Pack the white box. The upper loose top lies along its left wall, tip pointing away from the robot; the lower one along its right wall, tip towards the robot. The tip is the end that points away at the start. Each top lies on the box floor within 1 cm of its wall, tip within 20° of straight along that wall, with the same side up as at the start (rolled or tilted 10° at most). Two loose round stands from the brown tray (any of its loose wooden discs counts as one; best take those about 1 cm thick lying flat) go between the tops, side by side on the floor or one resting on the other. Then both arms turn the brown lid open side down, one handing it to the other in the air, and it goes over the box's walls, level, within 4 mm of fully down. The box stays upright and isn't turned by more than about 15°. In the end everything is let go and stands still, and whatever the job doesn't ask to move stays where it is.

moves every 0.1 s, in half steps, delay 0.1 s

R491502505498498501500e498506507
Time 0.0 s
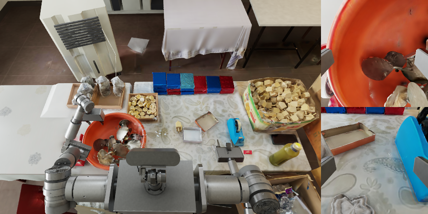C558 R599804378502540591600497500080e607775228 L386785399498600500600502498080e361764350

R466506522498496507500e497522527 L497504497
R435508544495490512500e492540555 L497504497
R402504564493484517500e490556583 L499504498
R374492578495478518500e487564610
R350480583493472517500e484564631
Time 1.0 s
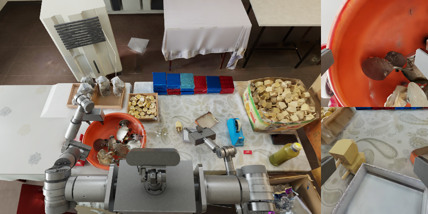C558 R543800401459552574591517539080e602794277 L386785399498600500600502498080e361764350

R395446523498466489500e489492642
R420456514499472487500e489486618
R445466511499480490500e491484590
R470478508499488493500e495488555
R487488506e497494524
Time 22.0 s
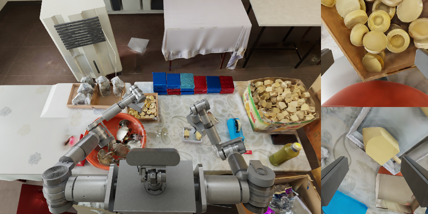C558 R560808393526597498441518579053e586775345 L442805435484598509587518455080e400744372

hold
hold
L498512501500500500467
L497524503500500500467
L497530503498500501485
L496530501
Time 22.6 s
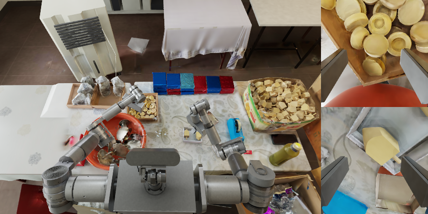C558 R560808393526597498441518579053e586775345 L442807436485598509587518455050e400744372

L497518500
L496518501
L497526503
L497530503
L496530501
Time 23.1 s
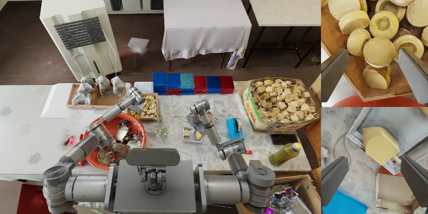C558 R560808393526597498441518579053e586775345 L440813437484598509588518455048e400746371

L497518500e506514492
L499506498500500500477e505512493
L503502497500500500477
L500502500500500500490
L500500500500500500491
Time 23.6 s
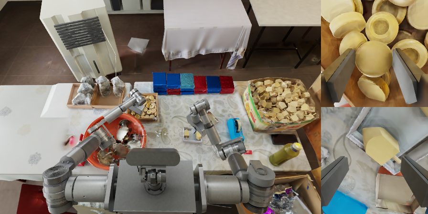C558 R560808393526597498441518579053e586775345 L441816438484598509587518454035e401747370

L500500500500500500491
hold
L500466500
L500432500
L501416504
L500414506
L501414504
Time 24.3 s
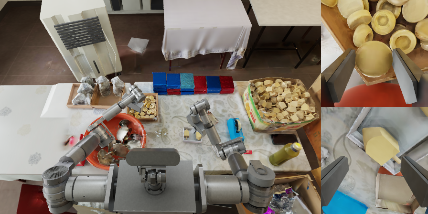C558 R560808393526597498441518579053e586775345 L440804436484598508587518454035e401744372

L501416504
L501450504
L501482504
hold
hold
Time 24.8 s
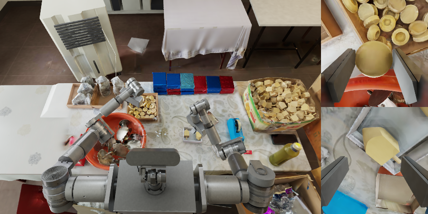C558 R560808393526597498441518579053e586775345 L440790438484598509587518454035e401738375

hold
L516508500502506496490e500506497
L557530498504520486490e505522490
L608554493507540475490e510542481
L653568478511554467490e512556471
L683568460513562460490e514566464
L697554440516564454490e516570457
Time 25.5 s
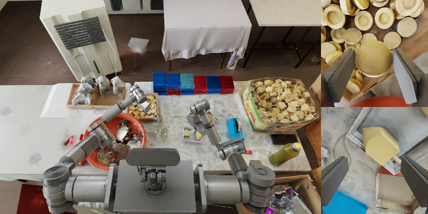C558 R560808393526597498441518579053e586775345 L465801436509598518571507429035e402746371

L692532425517560453490e514568456
L667514421517550459490e513558457
L628502431514536467490e511544464
L578498453508522479490e507528478
L530500479503508492490e502512490
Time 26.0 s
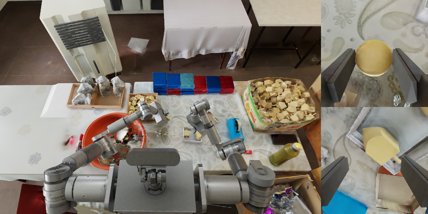C558 R560808393526597498441518579053e586775345 L507805420551584519533501406035e405760361

L506500495
hold
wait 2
L499512498
L499524498
L499530498
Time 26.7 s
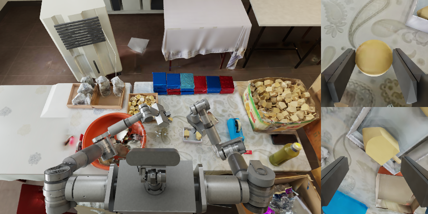C558 R560808393526597498441518579053e586775345 L510806418554582518531501405035e405762360

L499530498
L499530498e513518481
L500532500e514520480
L503520497
L500518497
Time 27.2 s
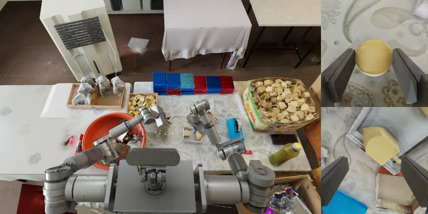C558 R560808393526597498441518579053e586775345 L509814418553583518531501405035e406766357

L500524500
L499530498
L499530498
L499530498
L499530498
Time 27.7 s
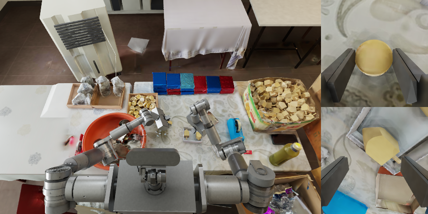C558 R560808393526597498441518579053e586775345 L509820418553583518531501405035e406767355

L500518500
L502506499500500500516e509506492
L500500500500500500516e508504493
L502500499499500498507
hold
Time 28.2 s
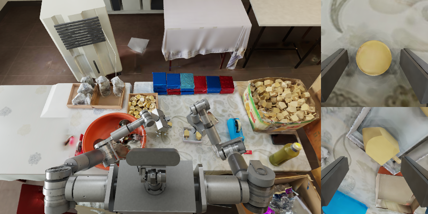C558 R560808393526597498441518579053e586775345 L509823418553583518531501405050e407769353

hold
hold
L500462500
L500426500
L503408503
L501408504
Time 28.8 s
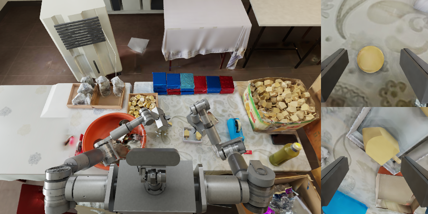C558 R560808393526597498441518579053e586775345 L509815417553583517531500405050e407767355

L501408504
L503408503
L503444503
L503480503
hold
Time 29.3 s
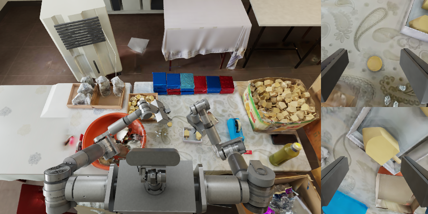C558 R560808393526597498441518579053e586775345 L510795418554582518531501405050e408760361

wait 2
L491506508498498504500e501494504
L471518528496492511500e502482514
L443530553492486518500e498466525
L413536574488478526500e499452535
L386534589487470530500e499440541
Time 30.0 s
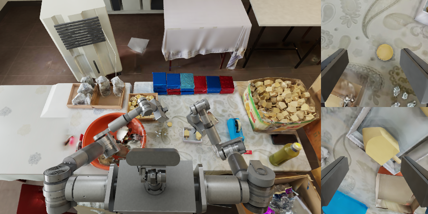C558 R560808393526597498441518579053e586775345 L501802425544588517538499407050e408756364

L369524590485468532500e497430542
L358512584482464531500e499424541
L358500571484462530500e499424538
L367490555485466526500e498430531
L384482540487470519500e498438525
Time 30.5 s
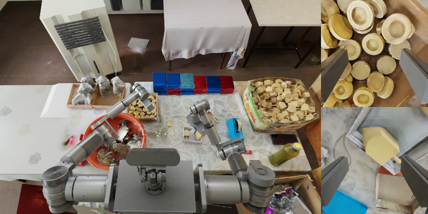C558 R560808393526597498441518579053e586775345 L466807444512599511565500424050e407740373

L412480527491476514500e497450518
L447486515494486508500e501468510
L480494507498494504500e504484505
hold
hold
